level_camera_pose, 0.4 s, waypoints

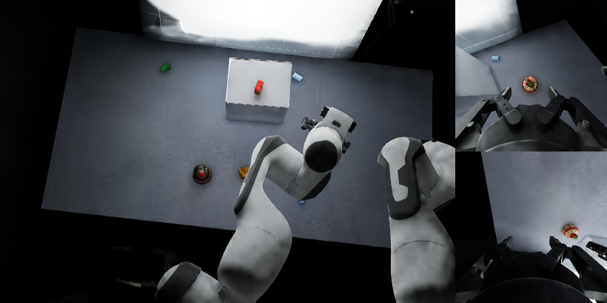R 496 1157 272, -5 91 42, -99 -1 -11, 85. L 285 1173 319, 25 88 41, 85 1 -53, 85. Camera 1308, 0 98 21, 100 0 0
R624789318495591542401499489085 L571793330525588541585501447085

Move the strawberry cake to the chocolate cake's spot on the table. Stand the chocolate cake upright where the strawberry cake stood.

L571793330525587542585501447085
